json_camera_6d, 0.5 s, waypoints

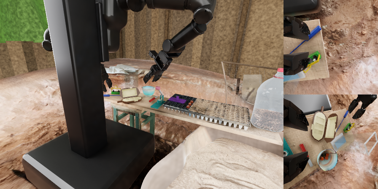R 57 -94 1124, -36 55 75, 82 -19 54, 60. L -298 -49 1320, 16 71 68, 58 -63 52, 35. Camera 447, 0 -95 -32
{"right": {"position": [0.057, -0.094, 1.124], "rotation": [-0.437, -0.814, 0.382, 0.823, -0.190, 0.536], "gripper": 0.060}, "left": {"position": [-0.298, -0.049, 1.320], "rotation": [-0.799, -0.316, 0.512, 0.580, -0.627, 0.519], "gripper": 0.035}}

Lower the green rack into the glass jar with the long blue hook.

{"right": {"position": [0.057, -0.094, 1.124], "rotation": [-0.437, -0.814, 0.382, 0.823, -0.191, 0.535], "gripper": 0.060}, "left": {"position": [-0.325, -0.045, 1.317], "rotation": [-0.889, 0.249, 0.384, 0.213, -0.518, 0.828], "gripper": 0.034}}
